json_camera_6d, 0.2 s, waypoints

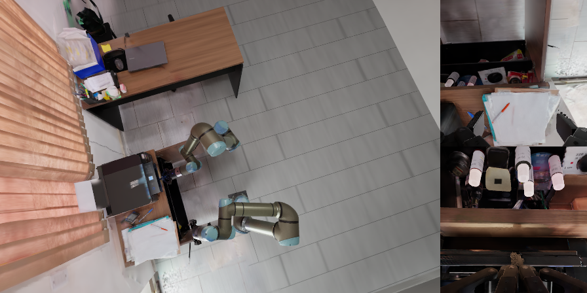R -457 252 1650, -85 35 40, 30 94 -18, 0. L -184 545 1357, -44 31 84, 26 94 -21, 88. Camera 1727, 0 -19 -98
{"right": {"position": [-0.457, 0.252, 1.650], "rotation": [0.439, 0.033, 0.898, 0.303, 0.935, -0.182], "gripper": 0.000}, "left": {"position": [-0.184, 0.545, 1.357], "rotation": [0.862, -0.126, 0.491, 0.259, 0.942, -0.212], "gripper": 0.088}}

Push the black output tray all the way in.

{"right": {"position": [-0.467, 0.255, 1.650], "rotation": [0.436, 0.037, 0.899, 0.303, 0.935, -0.185], "gripper": 0.000}, "left": {"position": [-0.184, 0.545, 1.357], "rotation": [0.862, -0.126, 0.491, 0.259, 0.942, -0.212], "gripper": 0.088}}
